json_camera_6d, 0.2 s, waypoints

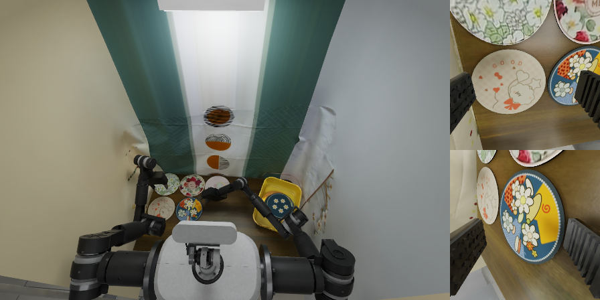R -140 315 1283, -74 42 53, 67 34 66, 62. L -406 232 1267, 15 63 76, 99 -7 -14, 80. Camera 1276, -1 -63 -77
{"right": {"position": [-0.140, 0.315, 1.283], "rotation": [-0.097, -0.845, 0.526, 0.669, 0.336, 0.663], "gripper": 0.062}, "left": {"position": [-0.406, 0.232, 1.267], "rotation": [0.039, -0.770, 0.637, 0.987, -0.068, -0.143], "gripper": 0.080}}

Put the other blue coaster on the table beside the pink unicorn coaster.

{"right": {"position": [-0.126, 0.295, 1.282], "rotation": [-0.140, -0.888, 0.439, 0.695, 0.228, 0.682], "gripper": 0.060}, "left": {"position": [-0.406, 0.232, 1.267], "rotation": [0.040, -0.771, 0.636, 0.987, -0.068, -0.144], "gripper": 0.080}}
